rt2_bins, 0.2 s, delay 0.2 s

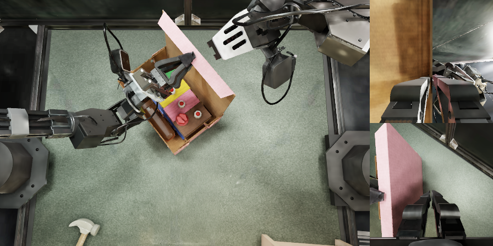R 263 -73 211, 19 31 -93, 59 -80 -15, 0. L 218 -6 231, 61 -75 26, -16 20 97, 3. Camera -1 2 712, 18 1 -98, 1 -100 0

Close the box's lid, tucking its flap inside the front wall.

0 128 128 128 128 128 128 255 129 128 129 128 128 128 255
